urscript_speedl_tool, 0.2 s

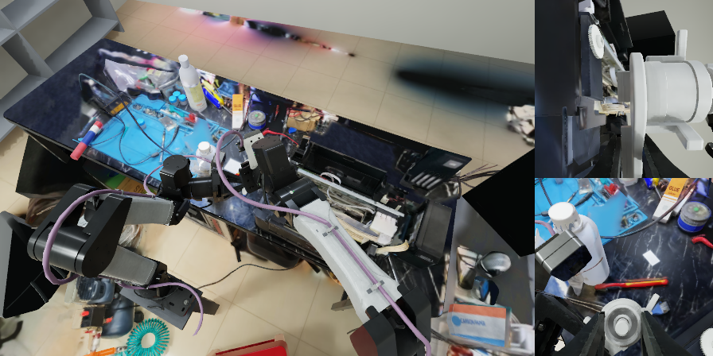R -46 571 365, -42 59 68, 87 5 50, 23. L -63 631 339, 98 12 17, 14 -98 -13, 11. Camera 783, 0 87 49, 100 0 0

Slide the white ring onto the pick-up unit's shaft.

speedl(in_tool([-0.003, -0.007, -0.008, 0.02, -0.05, 0.03]), a=5) # right
rq_move(199) # right
speedl(in_tool([0.005, -0.002, -0.001, 0.01, 0.01, -0.01]), a=5) # left
rq_move(255) # left
